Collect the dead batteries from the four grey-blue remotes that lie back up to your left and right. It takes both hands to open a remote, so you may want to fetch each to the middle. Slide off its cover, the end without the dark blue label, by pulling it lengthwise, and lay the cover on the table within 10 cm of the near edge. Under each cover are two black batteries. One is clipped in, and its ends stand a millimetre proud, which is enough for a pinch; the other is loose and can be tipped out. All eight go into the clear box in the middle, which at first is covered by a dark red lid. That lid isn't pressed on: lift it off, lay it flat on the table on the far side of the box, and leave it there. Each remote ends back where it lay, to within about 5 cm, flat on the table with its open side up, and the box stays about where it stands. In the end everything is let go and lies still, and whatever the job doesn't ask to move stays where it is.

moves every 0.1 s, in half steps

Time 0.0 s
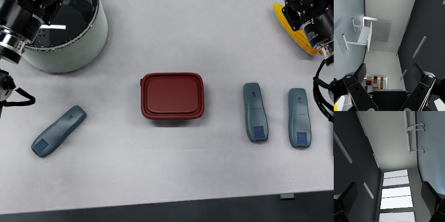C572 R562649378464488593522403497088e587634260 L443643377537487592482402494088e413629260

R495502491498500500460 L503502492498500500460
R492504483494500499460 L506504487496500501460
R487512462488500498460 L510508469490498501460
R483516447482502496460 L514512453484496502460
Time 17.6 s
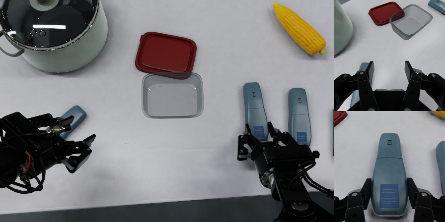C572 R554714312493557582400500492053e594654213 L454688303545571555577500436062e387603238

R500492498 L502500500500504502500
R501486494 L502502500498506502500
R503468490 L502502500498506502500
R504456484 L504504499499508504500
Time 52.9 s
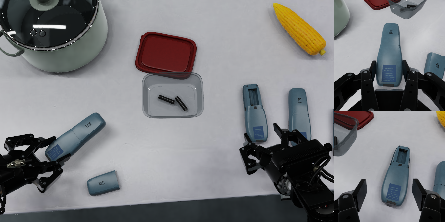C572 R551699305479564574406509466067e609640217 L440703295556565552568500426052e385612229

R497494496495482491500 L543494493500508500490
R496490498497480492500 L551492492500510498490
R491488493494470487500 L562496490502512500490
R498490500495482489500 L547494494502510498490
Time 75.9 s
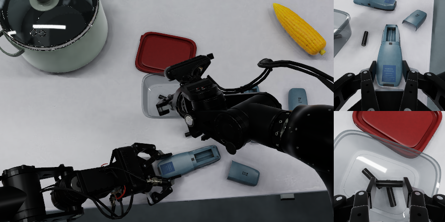C572 R505710330483589543407501463041e554609276 L504713287571564529538500407052e410634254

hold
hold
R500500500500500500519
R500498500500500500519
R502488498500500500514 L500494500498500500490
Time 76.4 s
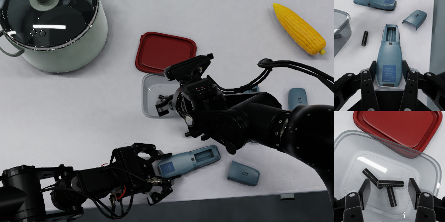C572 R505709330483589543407500463058e555608277 L504713287571564529538499407052e410633254

R506480497 L500486500494500497490
R519456496 L500470498487500494490
R527434493e548448504 L506456501481498492490
R537430491508498503500e564444500 L507450507481494490490
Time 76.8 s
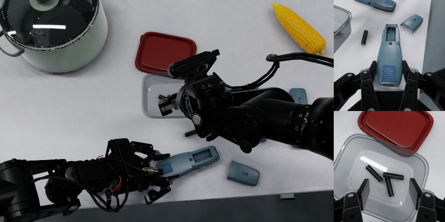C572 R508700327482588544408500462059e560601277 L503709286572566522539487409052e408630255

R550438486513496506500 L505454509481492490490
R542462489508498503500 L505468507487494492490
R548478486513496506500 L502470512485490488490
R559486477525492509500 L500468514476484485490
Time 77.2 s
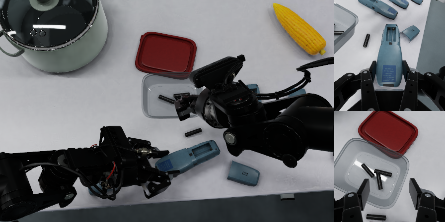C572 R516692325476581553410501457059e572594276 L502704287575564518545472415052e406628255

R547498478513496506500e536482490 L498478514485490490490
R549504478513498508500e530492490 L498478514485490490490
R553496479527490513500 L498472514475484487490
R550506472515494508500 L498478514483488490490
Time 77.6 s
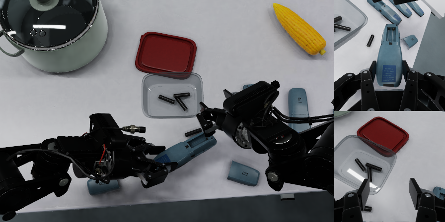C572 R526692320467571562412501453059e581594273 L501700289577561516550456425052e404627254

R552508474515498508500 L498478514483488488490
R558502473527492513500 L498472516476484485490
R550512474513496508500 L498478514485488490490
R549512476511500505500e560536469 L498478514485488490490
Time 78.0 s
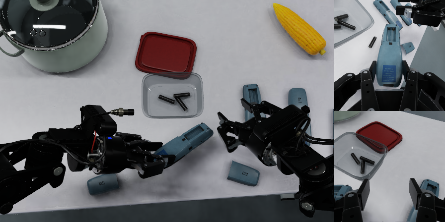C572 R533692316459558570415502448059e589599270 L500697291580558515553443437052e403627253

R556504475521496509500e579550452 L496472514475482487490
R583520468513508508500 L493468521472480484490
R580522470507514505500 L493468519472480484490
R570520471504518502500 L497474522472480482490
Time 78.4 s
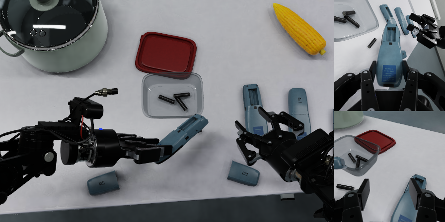C572 R545693311457548577413503450059e602608260 L498692294584553514554426460052e402626252

R572524471498522500500 L499480522472480482490
R562522470494524501500 L503484523472480482490
R558520471494524501500e534520454 L508484519474482481490
R552518472494524499500e530520455 L512486518472482480490
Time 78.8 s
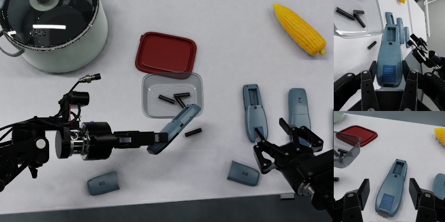C572 R556696307470549582406501465059e610613251 L496690298587546516549414485052e402628251

R554520471492524497500 L512486520472480480490
R546518474492522499500 L512486520472480480490
R543516477494520499500 L512488518472482480490
R548522470492520499500 L512488520472482480490
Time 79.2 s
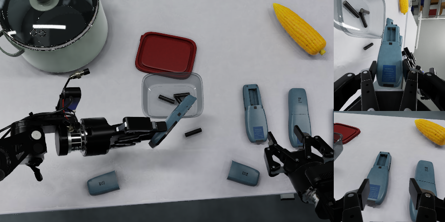C572 R564697304482551584402501478059e615617240 L496688302590539520537408511052e403630250

R549526466490520499500 L512488520472480480490
R542522469492518499500 L512488520472480480490
R538522471492516499500 L512488518472482480490
R532522472492514499500 L510488519472482480490
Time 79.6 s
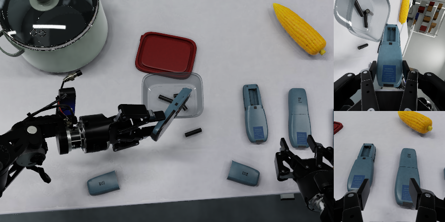C572 R572700301492553584400500490059e618622229 L496687306591532526522409536052e405633249

R527518475494512499500 L510488519472480480490
R525516477494512501500 L510488519472480480490
R521514480494510501500 L510490519472482480490
R516510484496508499500 L510492517475482479490
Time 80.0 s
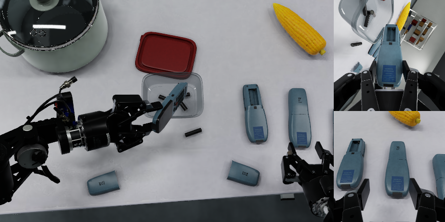C572 R576701298498555583400500497059e618624222 L496686310591526533504417556052e406635248

R516510486496508499500e498512467 L510494513475482477490
R508512483496506501500 L509498509473484476490
R504508488 L507498511473484474490
R503504494498502500500 L506498513475484475490
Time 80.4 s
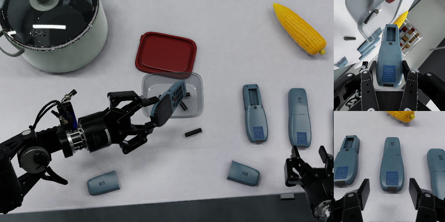C572 R579703296501556583400500501059e618625218 L496686313590518540483431570052e408639246

R506502497498504500500e497508479 L509500511475484475490
R503504494 L509498511473484474490
R499508490 L509498511473484474490
R499504496 L507498511475484475490
